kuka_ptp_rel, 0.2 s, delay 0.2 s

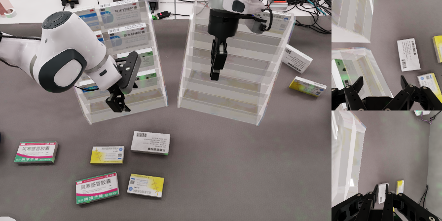R joints 14 24 26 -91 10 95 134, 414 -119 268, -46 8 -88, -88 9 47, 20. L joints 20 20 -57 -135 8 158 63, 421 140 140, 3 -32 -95, -97 22 -10, 89. Camera -23 2 799, 52 3 -86, 0 -100 -4

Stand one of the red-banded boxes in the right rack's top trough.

R: PTP_REL {A1 1.30, A2 2.86, A3 0.60, A4 1.31, A5 1.27, A6 -0.26, A7 0.52}
R: GRIP(20.7)
L: PTP_REL {A1 5.20, A2 -7.44, A3 -3.79, A4 -1.99, A5 -15.24, A6 -3.29, A7 9.49}
L: GRIP(88.3)
